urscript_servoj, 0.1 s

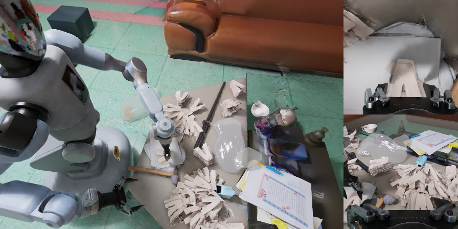R joints -112 77 71 135 19 -32 -37, 304 -328 259, 79 22 -57, 26 -97 -2, 103. L joints 3 -82 58 -70 -145 17 -73, 424 -76 31, -1 -5 -100, 11 -99 4, 68. Camera 409 -527 1086, 6 57 -82, 99 -11 0
servoj([-1.9496, 1.3463, 1.2356, 2.3594, 0.3402, -0.5530, -0.6531]) # right
rq_move(0) # right
servoj([0.0482, -1.4366, 1.0182, -1.2181, -2.5345, 0.2928, -1.2771]) # left
rq_move(86) # left

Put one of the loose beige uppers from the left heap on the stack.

servoj([0.0311, -1.4020, 0.9971, -1.2734, -2.5602, 0.2775, -1.3074]) # left
rq_move(87) # left
